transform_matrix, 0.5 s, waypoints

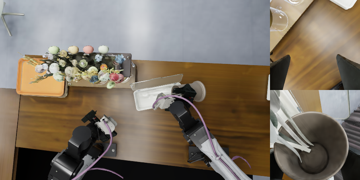R 333 -153 150, 72 10 -69, 69 -25 68, 83. L 209 218 237, 57 -32 -76, -70 -66 -25, 87. Camera 307 -1 925, 5 11 -99, 0 -99 -11
right matrix: 0.103 0.691 0.716 0.333 0.963 -0.249 0.103 -0.153 0.249 0.679 -0.691 0.150; gripper: 0.083
left matrix: 0.421 -0.705 0.571 0.209 -0.677 -0.663 -0.319 0.218 0.604 -0.252 -0.756 0.237; gripper: 0.087

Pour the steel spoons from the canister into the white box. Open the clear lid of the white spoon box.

right matrix: 0.002 0.842 0.539 0.332 0.974 0.120 -0.191 -0.126 -0.225 0.525 -0.821 0.135; gripper: 0.060
left matrix: 0.422 -0.704 0.572 0.209 -0.676 -0.664 -0.319 0.218 0.604 -0.252 -0.756 0.237
